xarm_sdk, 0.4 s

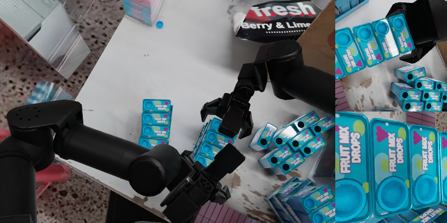R 331 -106 112, -47 16 -87, 31 95 0, 107. L 204 -68 222, 32 -25 -91, -62 -78 0, 107. Camera 176 30 1057, 20 2 -98, 12 -99 0
right.set_servo_cartesian([330.6, -106.4, 112.1, -179.9, -29.8, 161.7])
right.set_gripper_position(850)
left.set_servo_cartesian([204.4, -67.8, 222.2, 180.0, -24.1, -38.5])
left.set_gripper_position(850)

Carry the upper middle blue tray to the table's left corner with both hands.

right.set_servo_cartesian([330.8, -105.4, 112.3, -179.9, -30.3, 161.6])
right.set_gripper_position(576)
left.set_servo_cartesian([204.6, -67.7, 222.2, 179.9, -24.1, -38.6])
